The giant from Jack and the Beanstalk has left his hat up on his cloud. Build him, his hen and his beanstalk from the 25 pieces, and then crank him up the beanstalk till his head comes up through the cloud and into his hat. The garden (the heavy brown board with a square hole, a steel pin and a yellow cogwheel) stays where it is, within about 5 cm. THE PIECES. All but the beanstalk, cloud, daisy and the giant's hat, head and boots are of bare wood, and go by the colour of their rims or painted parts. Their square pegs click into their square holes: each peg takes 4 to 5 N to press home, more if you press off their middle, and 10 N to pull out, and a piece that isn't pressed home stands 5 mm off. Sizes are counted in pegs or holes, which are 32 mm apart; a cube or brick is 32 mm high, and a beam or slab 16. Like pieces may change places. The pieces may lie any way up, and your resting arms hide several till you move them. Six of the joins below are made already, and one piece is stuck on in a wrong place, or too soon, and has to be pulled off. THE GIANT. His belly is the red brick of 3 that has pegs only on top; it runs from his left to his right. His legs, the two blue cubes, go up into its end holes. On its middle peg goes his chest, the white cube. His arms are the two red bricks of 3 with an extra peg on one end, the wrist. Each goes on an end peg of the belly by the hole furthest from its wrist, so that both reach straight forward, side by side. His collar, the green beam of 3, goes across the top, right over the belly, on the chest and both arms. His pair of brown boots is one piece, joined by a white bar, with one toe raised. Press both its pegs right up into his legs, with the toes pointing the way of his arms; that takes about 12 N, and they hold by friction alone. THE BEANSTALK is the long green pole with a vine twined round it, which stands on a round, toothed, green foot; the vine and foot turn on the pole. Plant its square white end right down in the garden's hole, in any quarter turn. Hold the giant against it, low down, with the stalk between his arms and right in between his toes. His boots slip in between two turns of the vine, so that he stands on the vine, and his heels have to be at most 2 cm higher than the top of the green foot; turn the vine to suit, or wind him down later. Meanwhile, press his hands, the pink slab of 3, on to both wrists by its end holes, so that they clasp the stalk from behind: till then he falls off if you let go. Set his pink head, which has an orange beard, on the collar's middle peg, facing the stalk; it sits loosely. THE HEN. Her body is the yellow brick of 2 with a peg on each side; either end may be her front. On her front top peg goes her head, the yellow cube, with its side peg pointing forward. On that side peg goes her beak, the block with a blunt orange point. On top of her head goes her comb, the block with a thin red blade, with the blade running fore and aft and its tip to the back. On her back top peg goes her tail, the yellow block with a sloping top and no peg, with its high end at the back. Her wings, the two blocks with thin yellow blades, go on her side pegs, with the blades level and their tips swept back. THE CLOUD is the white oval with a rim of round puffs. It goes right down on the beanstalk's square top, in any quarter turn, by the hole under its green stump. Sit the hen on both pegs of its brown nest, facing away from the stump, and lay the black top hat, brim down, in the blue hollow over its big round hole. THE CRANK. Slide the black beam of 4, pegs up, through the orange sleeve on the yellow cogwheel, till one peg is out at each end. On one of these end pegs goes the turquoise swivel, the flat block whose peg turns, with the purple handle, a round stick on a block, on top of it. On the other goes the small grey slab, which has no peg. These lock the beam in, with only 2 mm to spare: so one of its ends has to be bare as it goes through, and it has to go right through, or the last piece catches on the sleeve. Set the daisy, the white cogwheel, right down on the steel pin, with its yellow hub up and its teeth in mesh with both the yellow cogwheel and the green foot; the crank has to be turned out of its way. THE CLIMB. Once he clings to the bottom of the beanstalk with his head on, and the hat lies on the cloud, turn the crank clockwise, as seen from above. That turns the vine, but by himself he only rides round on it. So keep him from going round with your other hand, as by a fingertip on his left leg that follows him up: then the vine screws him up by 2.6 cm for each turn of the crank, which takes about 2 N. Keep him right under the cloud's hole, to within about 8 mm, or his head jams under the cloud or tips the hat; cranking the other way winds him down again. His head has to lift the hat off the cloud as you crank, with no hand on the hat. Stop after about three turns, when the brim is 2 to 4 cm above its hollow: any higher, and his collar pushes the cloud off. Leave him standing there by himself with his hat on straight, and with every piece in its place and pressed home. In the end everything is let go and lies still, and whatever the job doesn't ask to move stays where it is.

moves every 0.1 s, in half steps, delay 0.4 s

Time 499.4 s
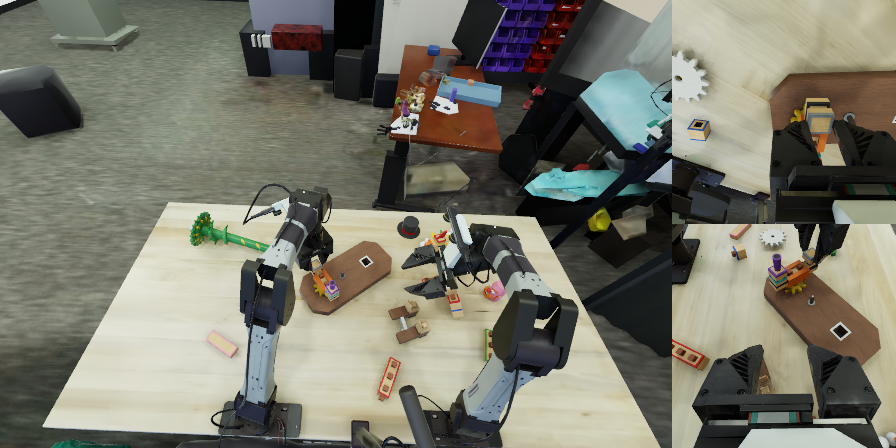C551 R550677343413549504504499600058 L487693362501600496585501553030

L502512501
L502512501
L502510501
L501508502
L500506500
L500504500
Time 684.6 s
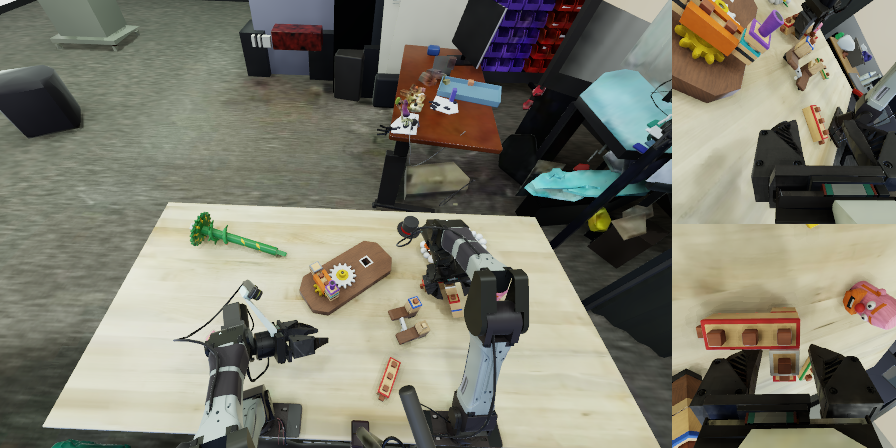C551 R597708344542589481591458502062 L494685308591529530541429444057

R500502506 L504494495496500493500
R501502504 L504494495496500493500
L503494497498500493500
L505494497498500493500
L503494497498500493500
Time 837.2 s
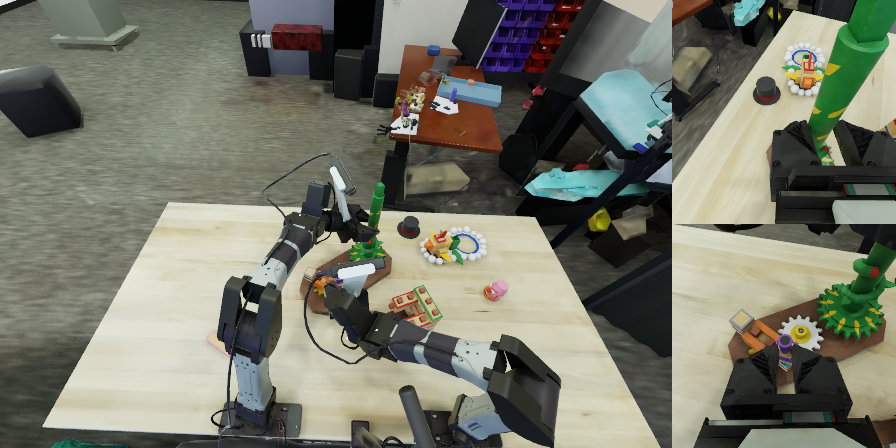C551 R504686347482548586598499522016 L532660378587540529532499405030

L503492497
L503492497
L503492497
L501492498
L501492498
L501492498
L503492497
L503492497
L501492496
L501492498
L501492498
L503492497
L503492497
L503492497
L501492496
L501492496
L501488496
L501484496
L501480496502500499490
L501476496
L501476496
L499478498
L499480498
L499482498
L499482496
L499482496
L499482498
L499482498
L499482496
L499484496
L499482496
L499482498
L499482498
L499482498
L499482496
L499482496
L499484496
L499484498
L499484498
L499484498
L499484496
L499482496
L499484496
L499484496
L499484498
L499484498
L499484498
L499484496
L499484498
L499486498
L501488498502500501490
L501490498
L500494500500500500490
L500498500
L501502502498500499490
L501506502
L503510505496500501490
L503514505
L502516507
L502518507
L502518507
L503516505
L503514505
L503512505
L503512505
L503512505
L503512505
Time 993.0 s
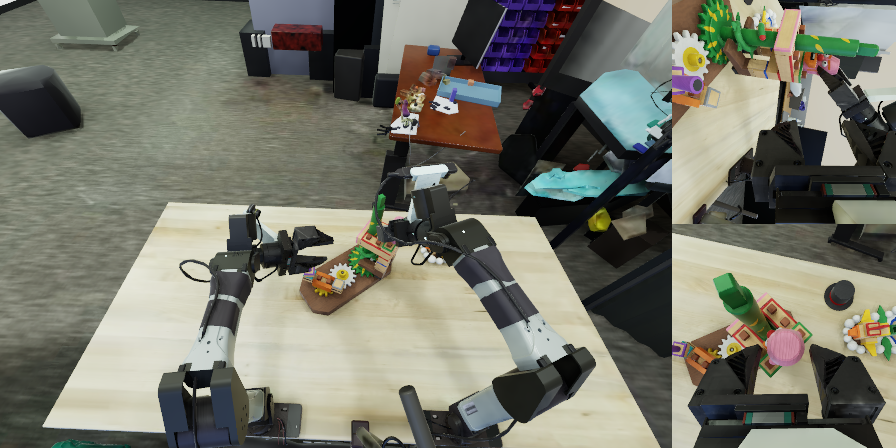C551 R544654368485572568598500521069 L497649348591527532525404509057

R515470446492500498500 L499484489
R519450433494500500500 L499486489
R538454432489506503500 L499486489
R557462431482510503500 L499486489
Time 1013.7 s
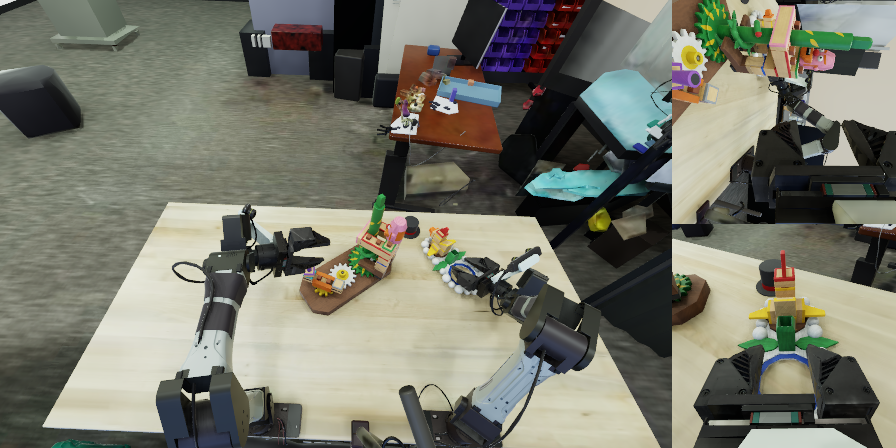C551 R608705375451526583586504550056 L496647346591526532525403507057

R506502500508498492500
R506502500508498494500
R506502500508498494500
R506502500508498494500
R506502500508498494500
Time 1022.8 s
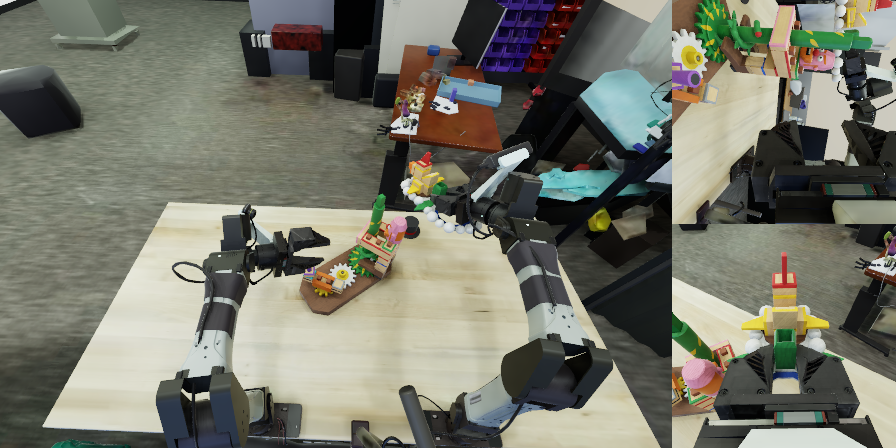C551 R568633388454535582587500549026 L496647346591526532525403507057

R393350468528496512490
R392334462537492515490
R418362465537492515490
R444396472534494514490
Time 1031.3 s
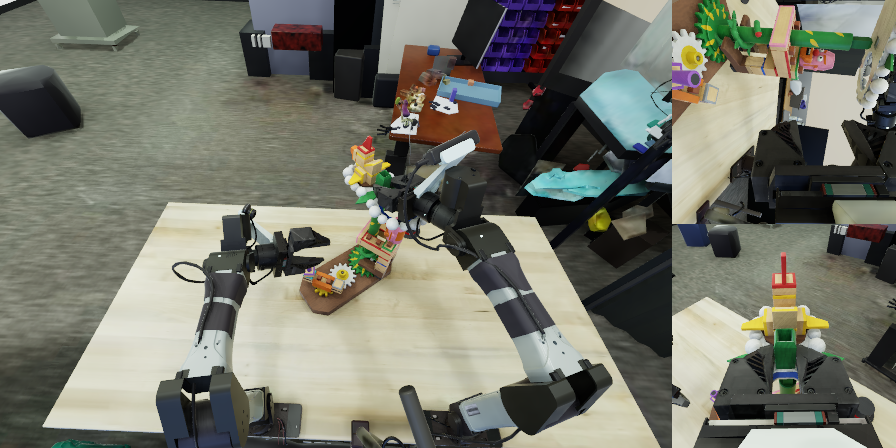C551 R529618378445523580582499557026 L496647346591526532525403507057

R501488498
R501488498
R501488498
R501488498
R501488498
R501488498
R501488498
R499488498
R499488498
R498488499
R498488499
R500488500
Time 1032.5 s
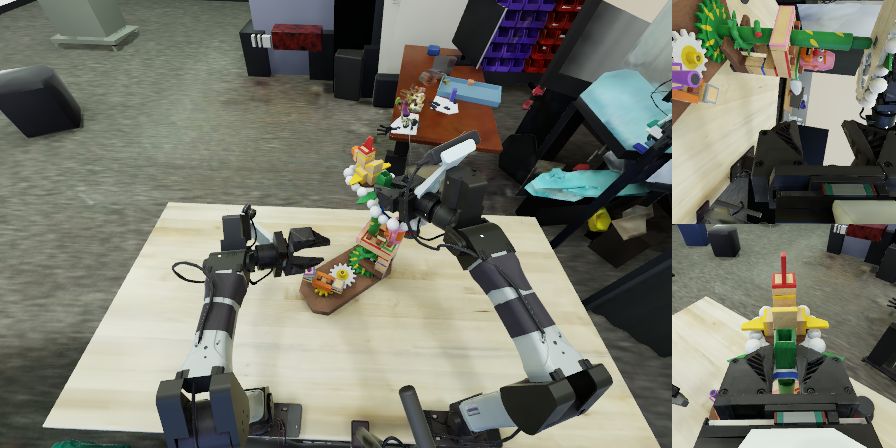C551 R529618378445523580582499557026 L496647346591526532525403507057

R500488500
R498488499
R500488500
R500490500
R500488500
R500488500
R500490500
R500488500
R500488500
R500488500
R500494500
R500498500500500500490
R500502500
R500506500
R500510500498502499490
R500514500
R501518502496502499490
R501518502
R501516502
R501518502
R501516502
R501510502498502499490
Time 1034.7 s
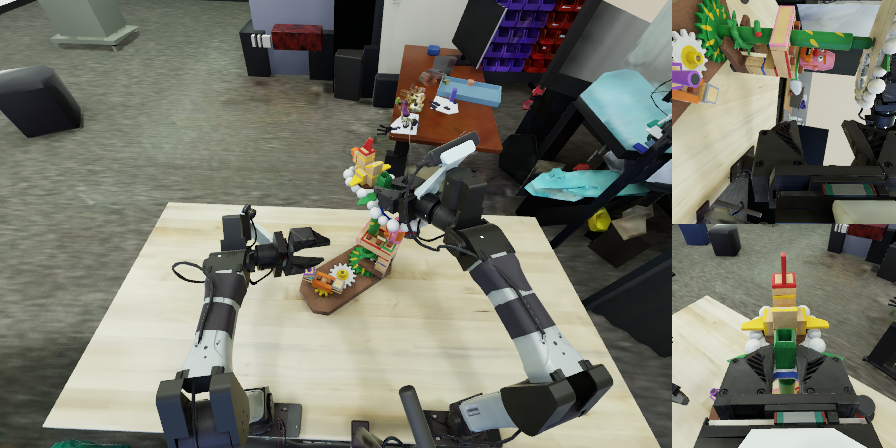C551 R529619377445523580582500557026 L496647346591526532525403507057

R501506502
R501506502
R501506502
R501506502
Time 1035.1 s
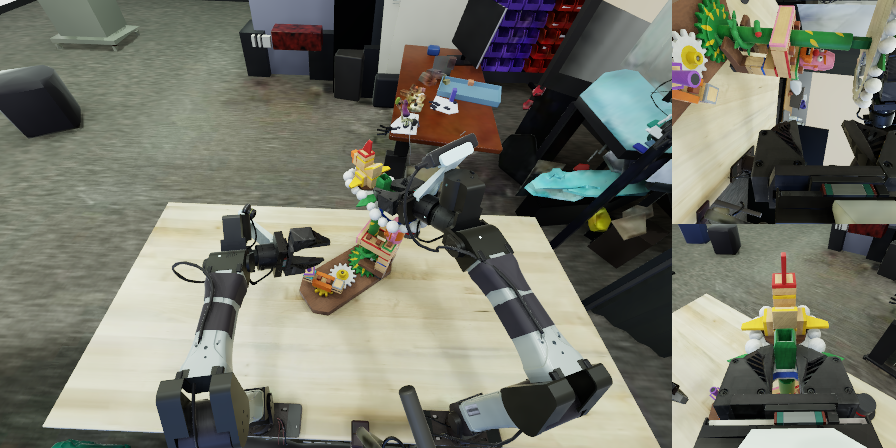C551 R529620378445524580582500557026 L496647346591526532525403507057

R501506502
R501506502
R501506502
R499506502
R499506502
R499506502
R500506500
R500506500
R500506500
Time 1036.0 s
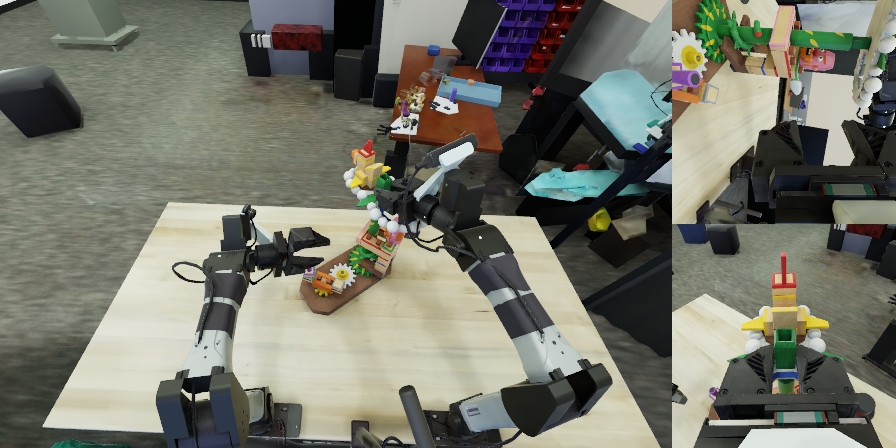C551 R529620378445524580583500556026 L496647346591526532525403507057

R500506500
R498506499
R498506499
R500506500
R502506501
R500506500
R498506499
R498506499
R500506500
R500506500
R500506500
R500506500
R499508502
R499510502
R498508501502498501490
R497504503506498502490
R497504503506498502490
R496498501508498502490
R496494499510498503490
R496496499510498503490
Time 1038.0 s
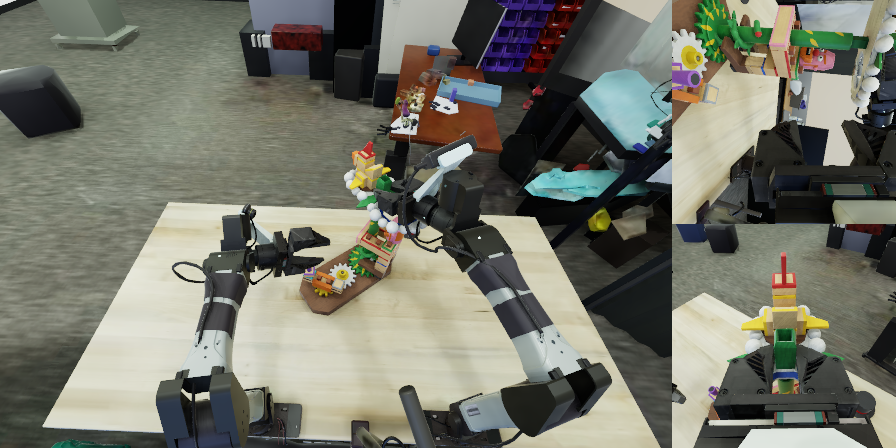C551 R529622378446525580583500556026 L496647346591526532525403507057

R496498499508498502490
R496498501508498502490
R498498501508498502490
R498498499508498502490
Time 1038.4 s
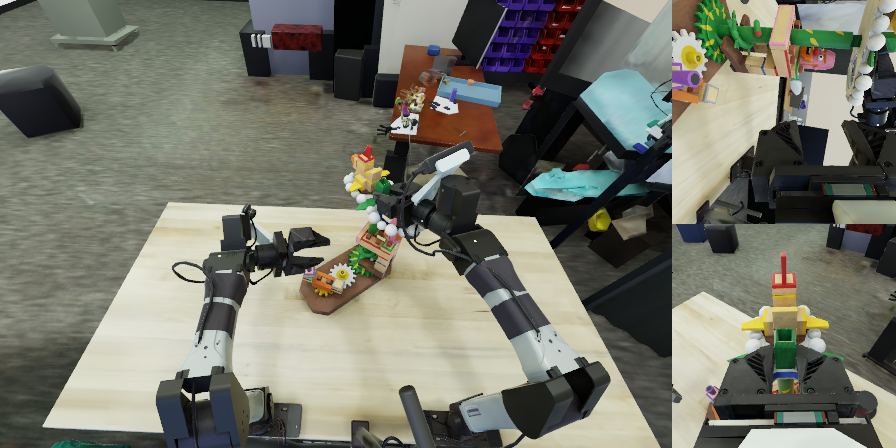C551 R529625378446524580583500556026 L496647346591526532525403507057

R497500497508498502490
R497500497506498502490
R497498497506498502490
R498498499
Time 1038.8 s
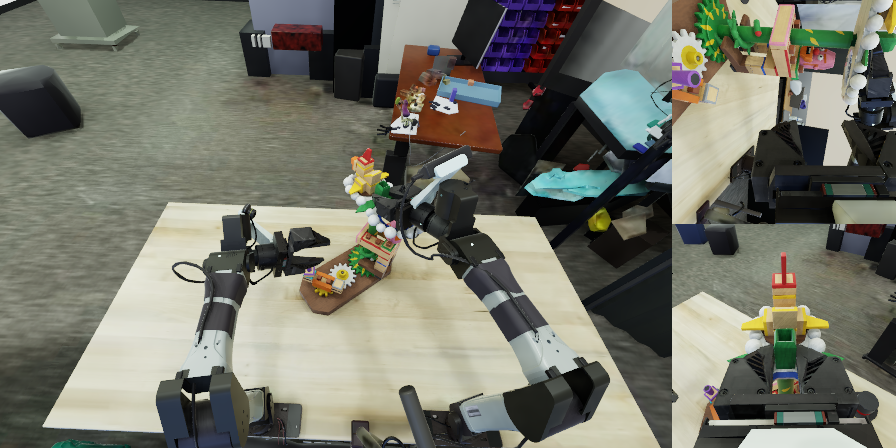C551 R529627378446523581583500556026 L496647346591526532525403507057

R497502497
R497502497
R497504497
hold
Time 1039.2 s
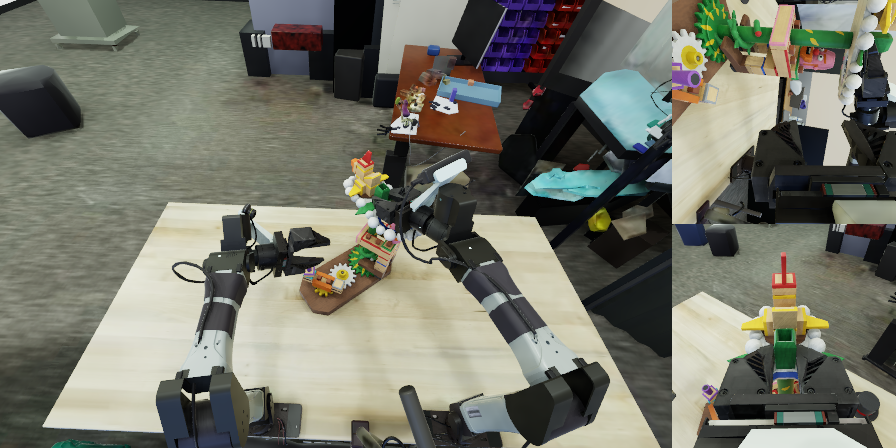C551 R529628378445522581583499556026 L496647346591526532525403507057

R498504499
R498502499
R496502499
R496504499
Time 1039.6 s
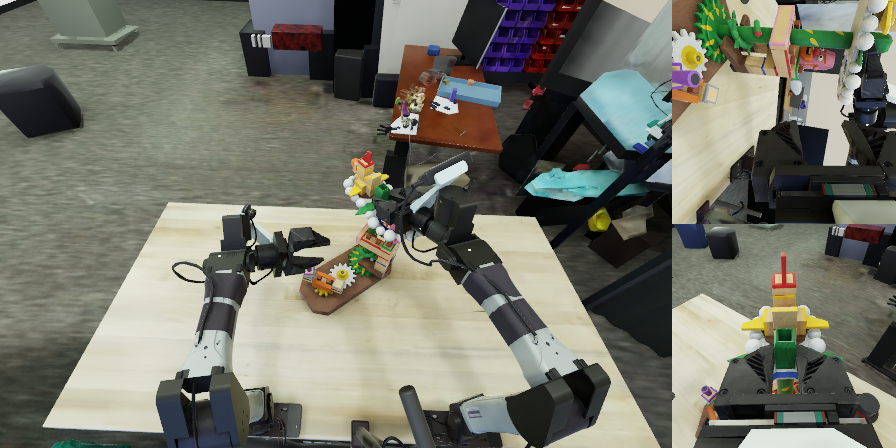C551 R529628378445520581583499556026 L496647346591526532525403507057

R496502499
R498504499
hold
R496504499
R496504499
R496504499
R498504499
R498504499
R498504499
R496502499
R496504499
R496504499
R498504499
hold
R498504499
R496504499
R496504499
R498504499
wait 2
R499538498487500496490
R501572496475502493490
R502570499477502494490
R504566499477502494490
R504564499479502494514
R502562499479502492505
R501566496477500494508
R502570494475500493500
R505570483471498492500
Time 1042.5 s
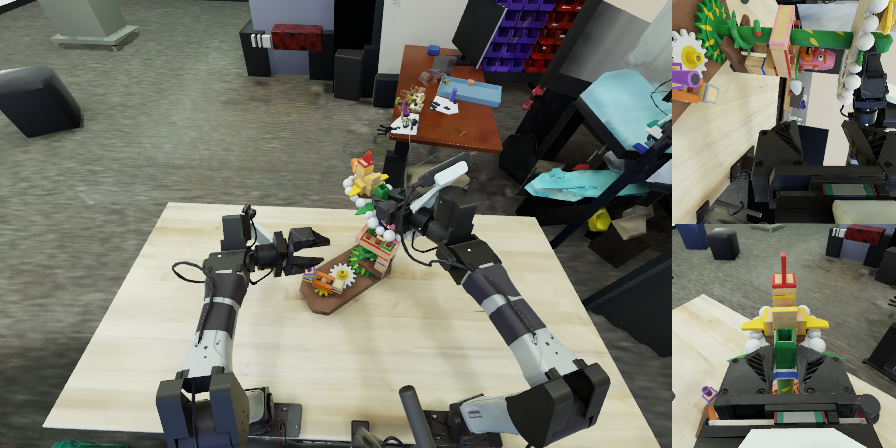C551 R529628378445520581583499556026 L496647346591526532525403507057

R504572470465496490500
R506554448460490493500
R509532432459486497500
R524510428451484503500
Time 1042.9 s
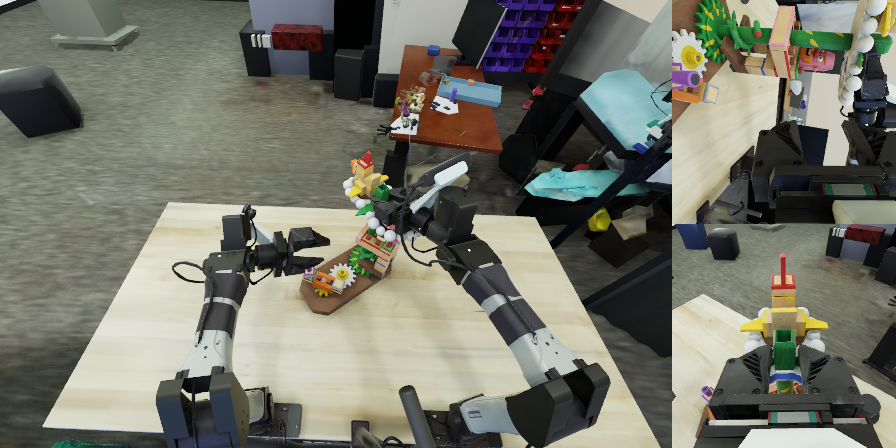C551 R529629378445520581583499556034 L496647346591526532525403507057

R532490430447484510500
R548474439443486517500
R558480450438490520500
R561504459433492525500
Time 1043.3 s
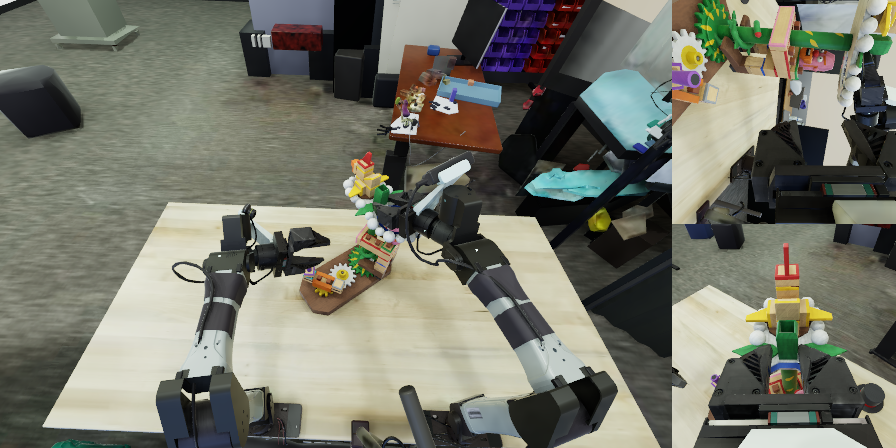C551 R531629373443527577581503559034 L496647346591526532525403507057

R559524460426494527500
R569520478444502522500
R580494497465508515500
R590494534492516500500
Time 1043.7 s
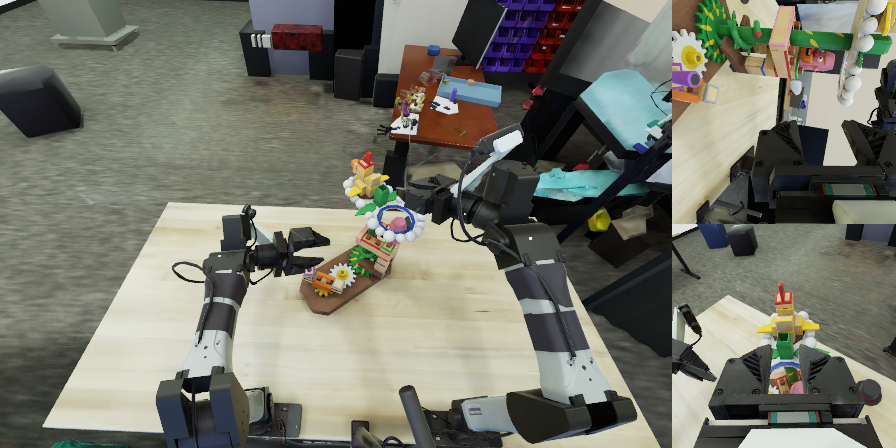C551 R541608367438526574578514561034 L496647346591526532525403507057

R597502569513520485500
R593554597516520471500
R592584623521520460500
R596610631524522453500
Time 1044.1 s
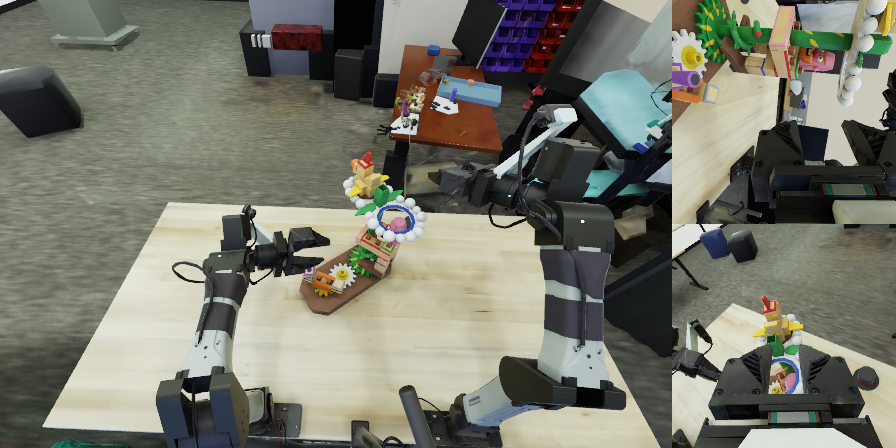C551 R556597367440525576580524555034 L496647346591526532525403507057

R601606622529524448500
R602594603535526443500
R601576584540528440500
R591580561534526445500
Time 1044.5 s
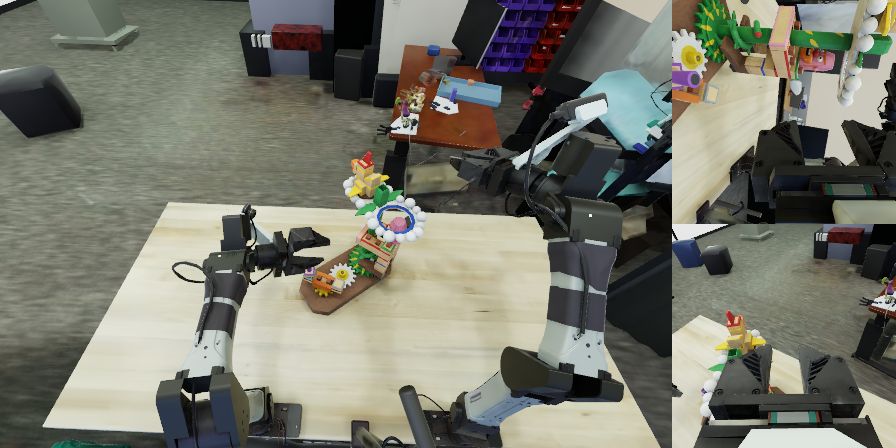C551 R569597378450520584587506550034 L496647346591526532525403507057

R584588542527524449500
R564612537510518465507
R547634538496514478507
R522652548483508495516
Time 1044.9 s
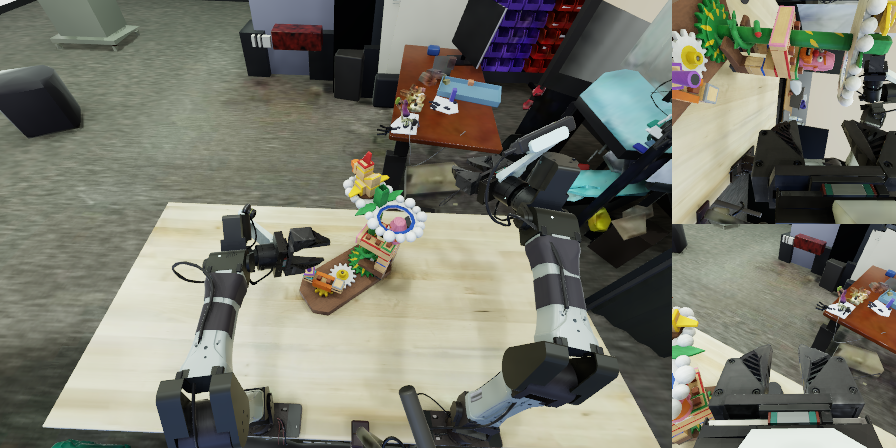C551 R583615393464517592589477539034 L496647346591526532525403507057

R507672558471506506512
R495698563462504516519
R485724562454504522513
R476732549449504525519
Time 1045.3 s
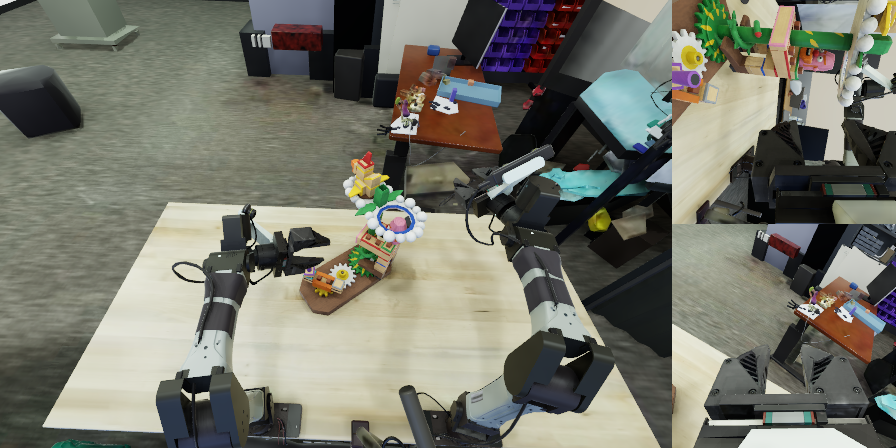C551 R591628397474513596587460529043 L496647346591526532525403507057

R472728540449504525512
R471722529451504526515
R467724520451504526509
R465726507450504523508
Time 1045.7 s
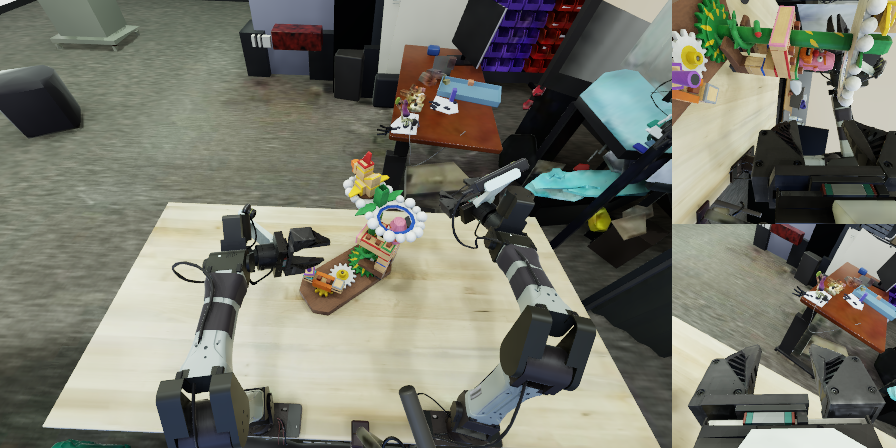C551 R590648405474520594589466532067 L496647346591526532525403507057

R462726496448504523500
R468696487451504518500
R476666483459504513500
R486624482466504509500
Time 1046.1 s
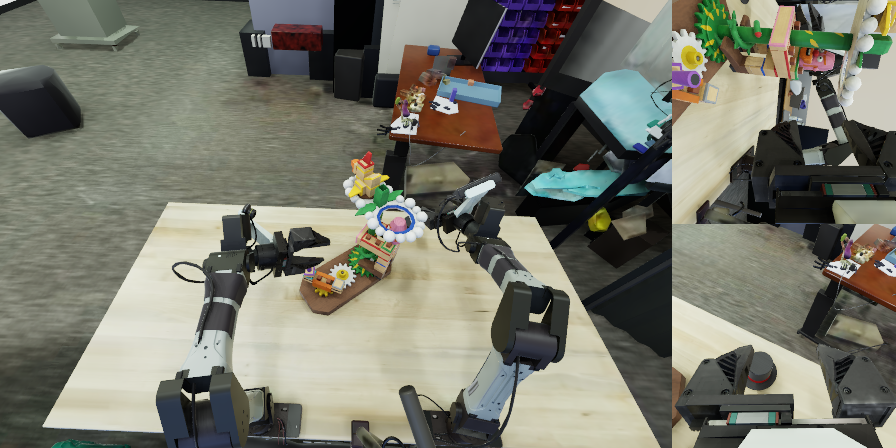C551 R585672411471531591591481536084 L496647346591526532525403507057

R492598483474502505500
R497586482474502503500
R495588482474502503500
R495590480472502503500
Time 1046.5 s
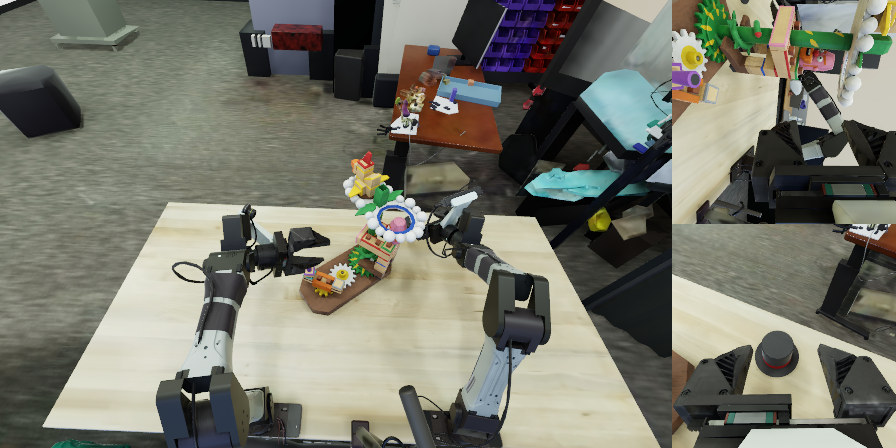C551 R580690411469540586593492537086 L496647346591526532525403507057

R495590480472502503500
R495590480472502503500
R495590480474500505500
R493590479474500505500
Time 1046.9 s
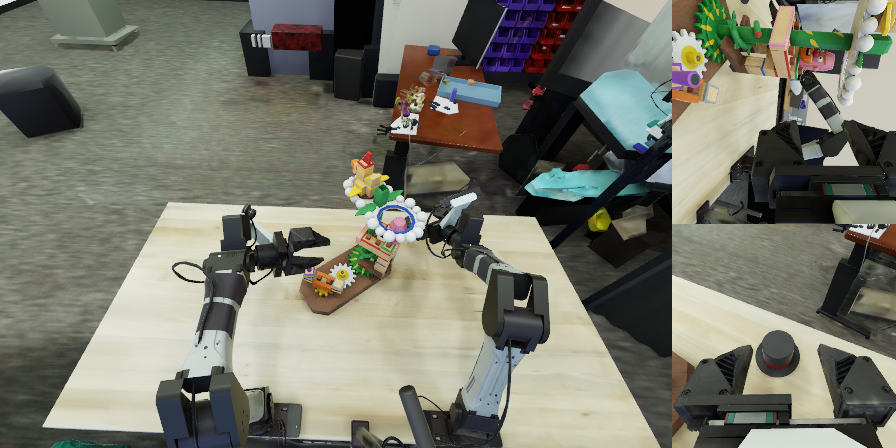C551 R580690412469540586593493537086 L496647346591526532525403507057

R493584479474500503500
R493574479476500504500
R493568479476500504500
R493568479478500504500
R493568479476500504500
R493568479479500502500
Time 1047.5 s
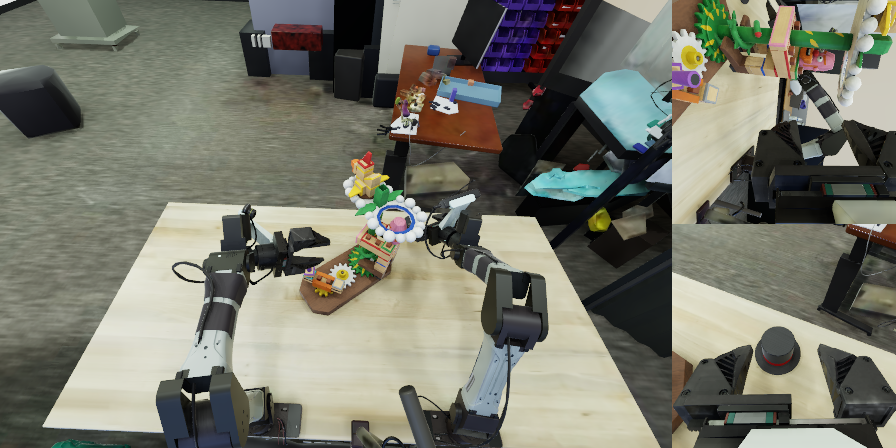C551 R580693412469541586593494536086 L496647346591526532525403507057

R493568479479500502500
R493568481479500502500
R493568481479500502500
R495568480479500502500
R495568480479500502500
R495568480479500502500
R495568480479500502500
R495568480479500502500
R495564480479500502500
R497552482481500503500
R497530489489500501500
R499510496
R499504498
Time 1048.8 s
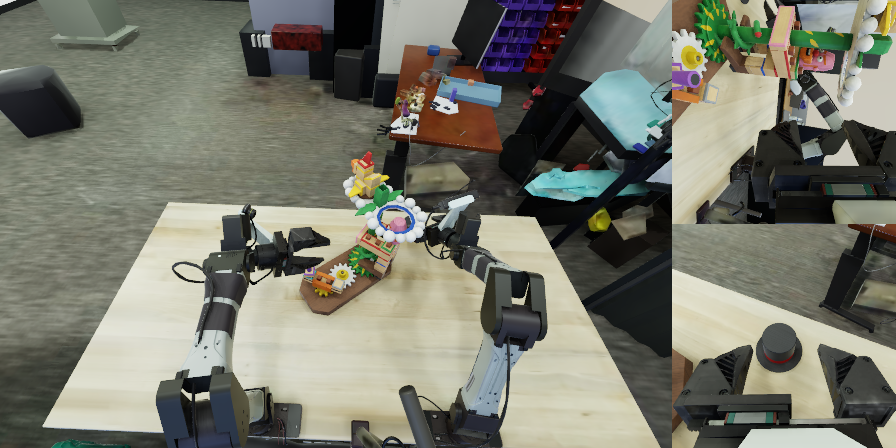C551 R580696411469544584593495537086 L496647346591526532525403507057

R492522498491500502500
R487538496487500503500
R483546510487500503500
R485538523489500501500
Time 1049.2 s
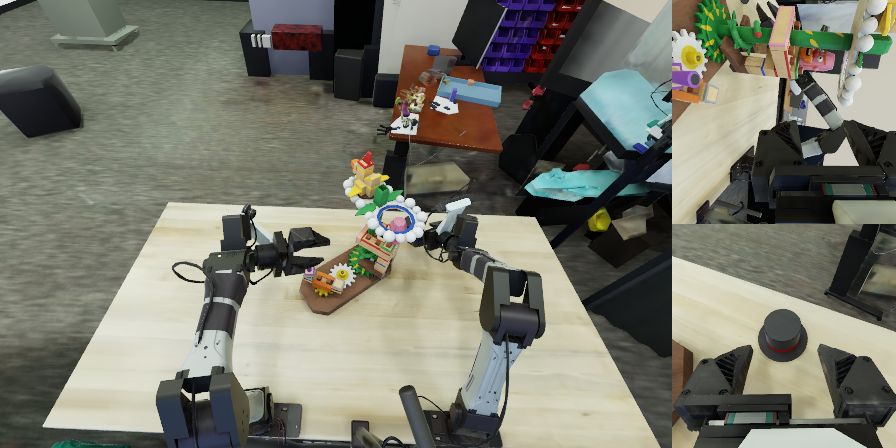C551 R580701409469548582593498537086 L496647346591526532525403507057

R492516527
R495496532
R497484532
R495486532506502500500
R492492529
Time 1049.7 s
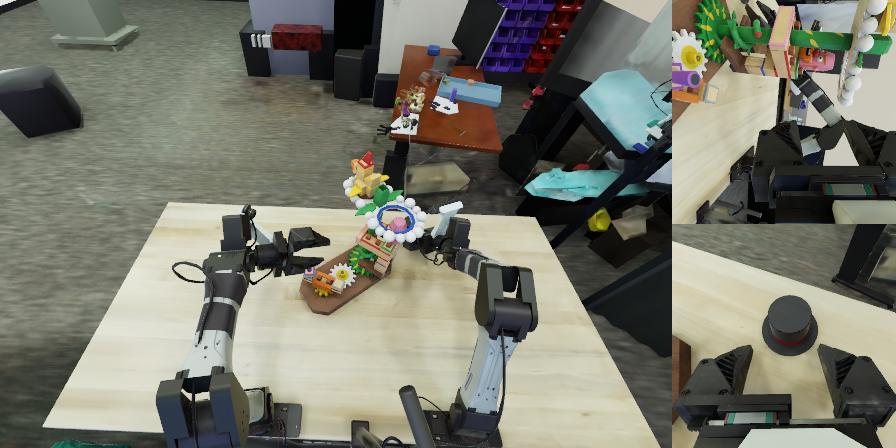C551 R577710409468554578593502537086 L496647346591526532525403507057

R494494523
R494488528
R498482531508500500500
R497478532508498500500
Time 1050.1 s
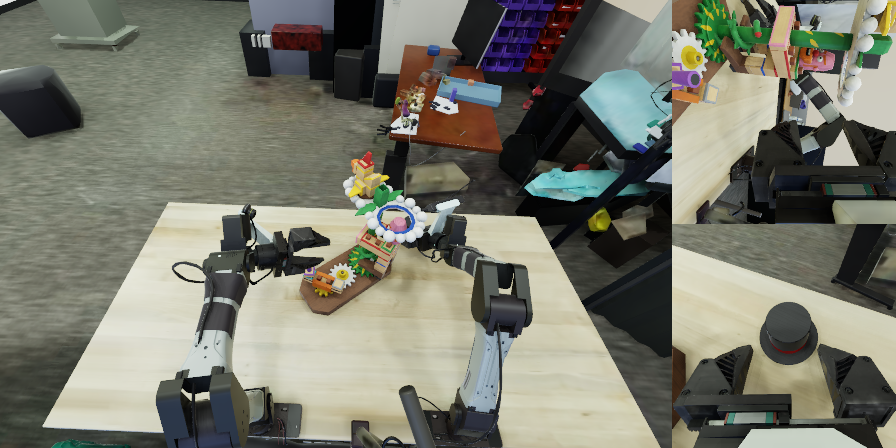C551 R576711412468554578593501537086 L496647346591526532525403507057

R499480527508498500500
R498478522508500500500
R498478516506500502500
R498478516506500502500
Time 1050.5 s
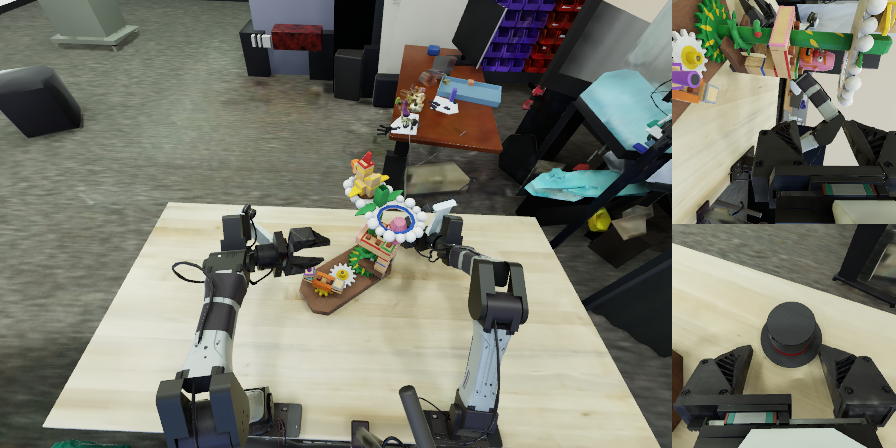C551 R575713414468555577593502537086 L496647346591526532525403507057

R498478516506498500500
R498478516506498500500
R498478516506498500500
R500478516506498500500
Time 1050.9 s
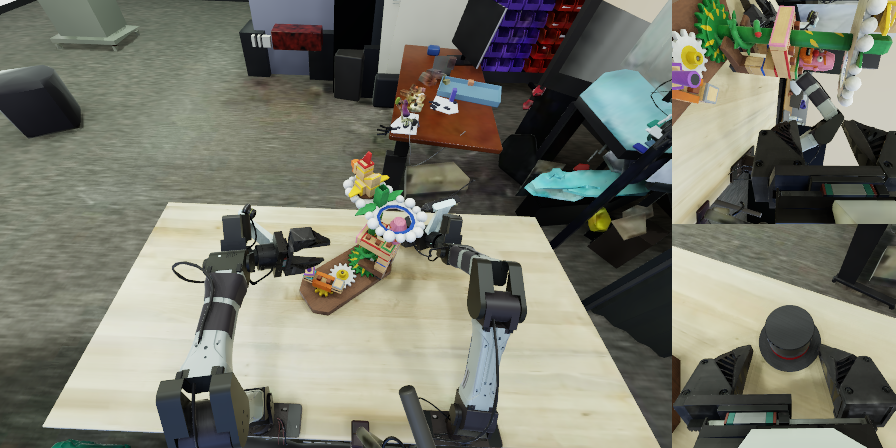C551 R575713415468554578593502537086 L496647346591526532525403507057

R500478516506498500500
R498478516506498500500
R498480514506498500500
R498480514506498500500
R498480514506498500500
R498480514506498500500
R498480514506498500500
R498482514
R497486510
R498494506
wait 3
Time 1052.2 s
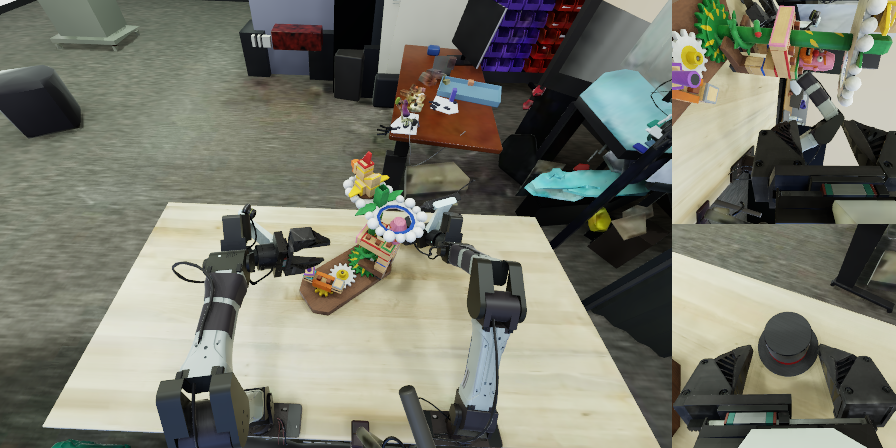C551 R575711416468553579593501537086 L496647346591526532525403507057

R498496501
R498492506504500501500
R497490512
R498488516506502500500
